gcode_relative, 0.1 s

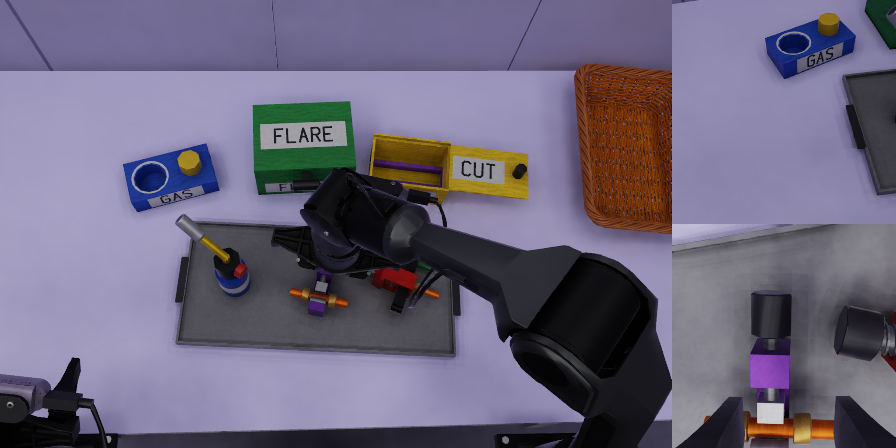R 266 -33 89, 9 2 -100, -20 -98 -4, 40. L 104 296 228, 81 -2 -58, -10 -99 -11, 100. Camera -4 -6 855, 39 -4 -92, -1 -100 4

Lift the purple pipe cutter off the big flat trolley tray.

T1 G91 G1 X0.5 Y2.7 Z-1.5 A0.0 B0.0 C-0.4 S40.1
